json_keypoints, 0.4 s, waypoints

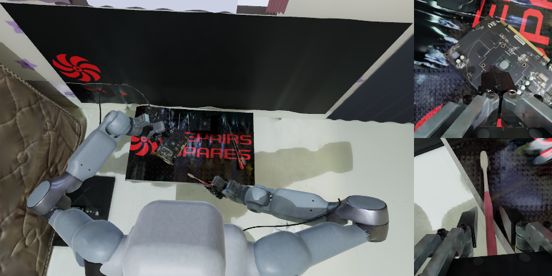R 286 -45 20, 30 64 -71, 91 -42 0, 28. L 498 157 51, 15 -55 -82, -96 -28 1, 0. Camera 54 -39 1216, 36 1 -93, 5 -100 1
{"right": {"points": [250.5, -122.0, 105.1, 264.2, -34.8, 20.3, 308.0, -54.9, 20.4]}, "left": {"points": [479.2, 223.2, 148.9, 488.0, 154.2, 50.6, 507.2, 159.8, 50.5]}}

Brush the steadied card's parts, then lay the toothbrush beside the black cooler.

{"right": {"points": [250.7, -122.8, 100.9, 277.4, -41.4, 16.2, 295.5, -49.8, 16.2]}, "left": {"points": [479.2, 223.5, 148.7, 488.0, 154.5, 50.5, 507.2, 160.0, 50.3]}}
